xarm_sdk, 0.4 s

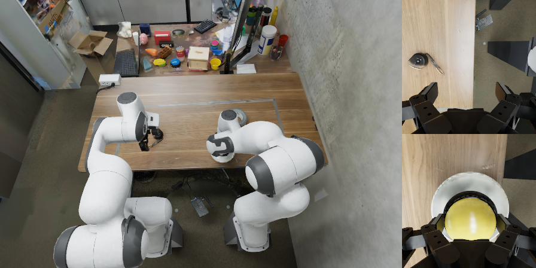R 372 -133 106, 0 0 -100, -100 0 0, 75. L 334 249 297, -1 -1 -100, -100 0 1, 85. Camera -178 4 1250, 49 -1 -87, -5 -100 -1
right.set_servo_cartesian([372.4, -133.5, 105.6, 180.0, 0.0, -90.0])
right.set_gripper_position(753)
left.set_servo_cartesian([333.7, 248.7, 296.7, 179.3, -0.4, -89.8])
left.set_gripper_position(849)

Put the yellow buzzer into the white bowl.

right.set_servo_cartesian([372.4, -134.1, 63.4, 179.9, 0.1, -90.0])
right.set_gripper_position(353)
